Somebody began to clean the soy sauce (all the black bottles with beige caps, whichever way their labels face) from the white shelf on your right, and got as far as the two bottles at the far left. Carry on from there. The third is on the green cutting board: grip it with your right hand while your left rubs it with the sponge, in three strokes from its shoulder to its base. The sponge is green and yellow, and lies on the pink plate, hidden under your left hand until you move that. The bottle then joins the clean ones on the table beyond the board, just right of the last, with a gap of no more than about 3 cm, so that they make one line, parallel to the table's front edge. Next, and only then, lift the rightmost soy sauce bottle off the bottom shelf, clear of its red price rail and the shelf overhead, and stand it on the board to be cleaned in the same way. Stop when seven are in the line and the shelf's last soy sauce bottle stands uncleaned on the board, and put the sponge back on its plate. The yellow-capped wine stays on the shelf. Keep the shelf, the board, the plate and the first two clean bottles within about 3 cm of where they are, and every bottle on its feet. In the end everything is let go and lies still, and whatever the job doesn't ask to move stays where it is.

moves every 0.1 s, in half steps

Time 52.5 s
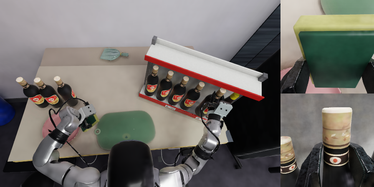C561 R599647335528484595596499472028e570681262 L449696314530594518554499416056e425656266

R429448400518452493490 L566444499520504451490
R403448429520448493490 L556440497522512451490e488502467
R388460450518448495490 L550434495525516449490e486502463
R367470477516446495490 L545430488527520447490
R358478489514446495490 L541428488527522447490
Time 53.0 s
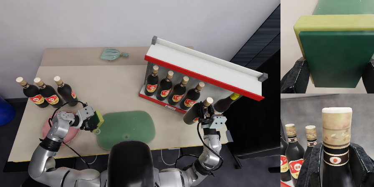C561 R577646325491481598600499509028e569685253 L459687312563574525546491412056e423659259

R356482497514446497490 L535422488529524447490
R352486497512444499490 L535420486531526447490
R354486493514444501490 L533424482529526447490
R354486489512444501490 L531426482529524447490
R357486483512444503490 L529428479527524449490
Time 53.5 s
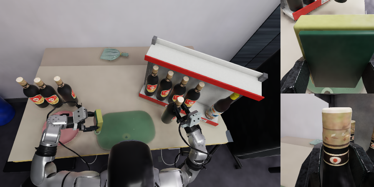C561 R546649325453482587588499547028e565688256 L466673308589540523528494404056e423665255

R357484477514444503490 L529430477525526449490
R357488469512444505490 L519450483518518467490e502508496
R360486465512444505490 L508474490509508482490e496492494
R364484459514446505490 L504488492502504494490
R364484457512446507490 L504492496500502494490
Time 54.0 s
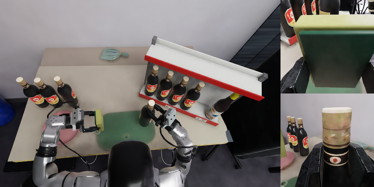C561 R515651320422482560561499579028e560689263 L468667306596522518519499402056e424667254

R366484453512446509490 L502494496
R366484451512444509490e462498546 L502494496
R372486454510448508490e458496546 L502494496
R374488456507448510490 L502494496
R412502466507462512490 L502494496e494484496
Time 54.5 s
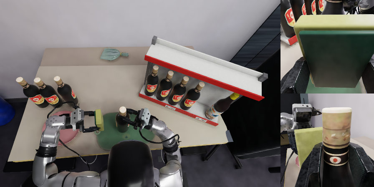C561 R486654311405482525526499597028e552689272 L468667306596522518519499402056e424667254

R447516477509478512490 L502494496e494482496
R482518491507492510490 L504494496
R494506498507498510490 L504494498
R498490492507496510490 L502494498
R498488496506500508490 L502494498
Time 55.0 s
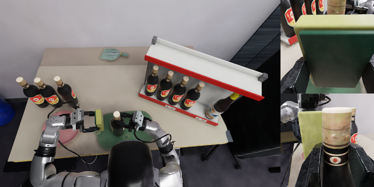C561 R482663310403483520520500598028e550691269 L468667306596522518519498402056e423665253

R500490498502500506490 L502492496
R500496500500500504490 L502492496
R500496500 L502492496
R500494500 L502492496e496488498
R500494500 L502492496e496488498
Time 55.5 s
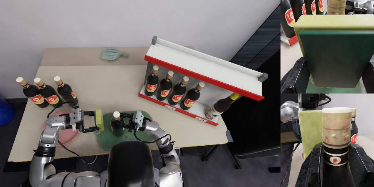C561 R482663309403483520520500598028e550692269 L468666306596522518518499402056e423665253

R500494500 L502496498
R500494500 L502496500
R500494500
R500494500 L502496498
R500494500 L502496498
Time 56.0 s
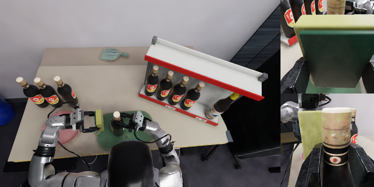C561 R482663309404482520520500598028e550692269 L469667306596522518518498402056e423664253

R500496500 L502496498
R500496500 L502494498
R500496500 L502494498
R500496500 L500496500
R500496500
R500496500
R500496500
R500496500
R500496500
R500496500
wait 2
R500500500500500500490 L516494507502500492490
R500504500498502498490 L531488516503500484490
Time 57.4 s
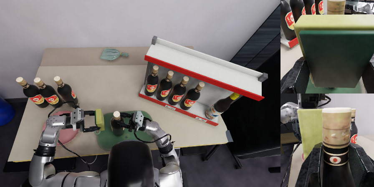C561 R482663310404482520520500598028e550692269 L470665307597518518518499402056e423665254

R500510502496502496490 L545482514503502480490
R498514502494502496490 L550484510501502482490
R496518502494500494490 L534502504498500492490
R496522502494500494490 L516522501498500500490
R494520500494500494490 L506550498497500512490
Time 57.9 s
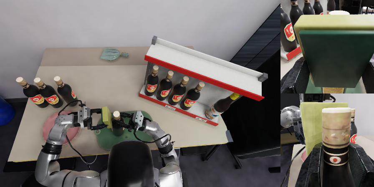C561 R481663310404482521521501598028e550692269 L477665309598510517518499402056e425669257

R492520500494500494490 L504574500497500522490
R492520500494500494490 L502592500497500518490
R492520500494500494490 L502614498491500514490
R496520500494500494490 L504620494494502502490
R498520500494500494490 L504614494500502496490
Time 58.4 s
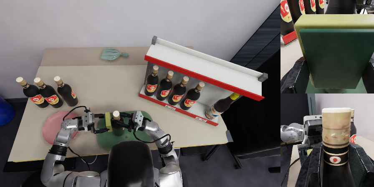C561 R481663310404482522522501598028e550692269 L477683309597516518519499402057e428675255

R498520500494498494490 L504614494500502496490
R498520498494498494490 L504610492500502498490
R498520500494498494490 L506592492
R500520500492498494490 L506576490
R500512498496498496490 L489542487498506504490
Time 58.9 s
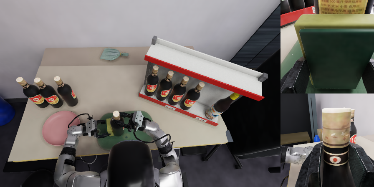C561 R481663310404481521522501598028e550692269 L476702309597513519520499402056e434683255

R502506498 L471514487500504506490
R502500496500498498490 L465424488498504510490e447438485
R500494496502498500490 L466344492497502514490e423392480
R500498496 L506292490498504498490
R500504498498500498490 L538284494499504478490
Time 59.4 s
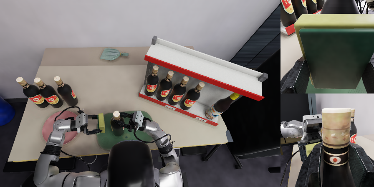C561 R482663310404482521521501598028e550692269 L470677308596521518519500402056e424669254

R500508500 L550350501501504474490
R498514500496500496490 L552422503499502476490
R498518500494500494490 L534490502497500488490
R496522502494500494490 L518518499
R492520500494500494490 L506550498497500512490
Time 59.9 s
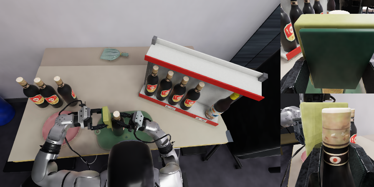C561 R481663310404482521521501598028e550692269 L477665309598510517518498402056e424666256

R490520499494500494490 L504572500497500522490
R492520500494500494490 L504590500497500520490
R494520498494498492490 L504606498495500512490
R496520498494498492490 L504616496496500500490
R496520498494498494490 L504622494498502498490
